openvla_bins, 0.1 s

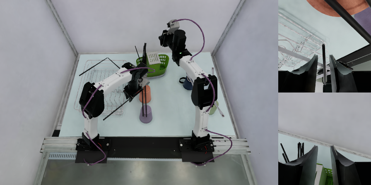R 146 -357 974, -37 -76 53, 93 -28 25, 23. L -59 37 950, 2 51 86, 67 63 -39, 22. Camera 960, -2 -50 -86

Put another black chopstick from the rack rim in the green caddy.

128 128 128 128 128 128 68 128 128 127 128 128 128 68
